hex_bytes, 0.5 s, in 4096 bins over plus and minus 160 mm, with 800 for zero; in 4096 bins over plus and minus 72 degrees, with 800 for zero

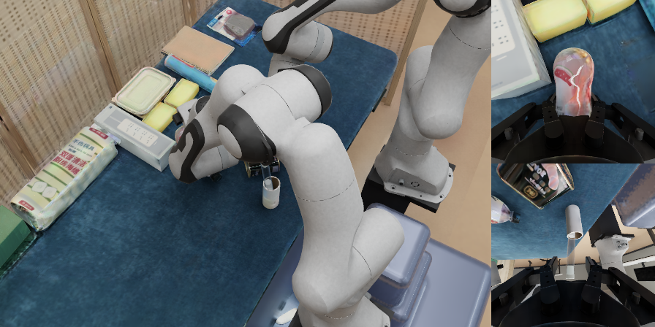R 70 1093 805, -18 57 -80, 95 -10 -28, 49. L -150 1251 892, -20 93 30, 84 0 55, 51. Camera 1281, 0 83 56, 100 0 0

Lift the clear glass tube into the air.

8008008008008008006968828046AE800800800DE0
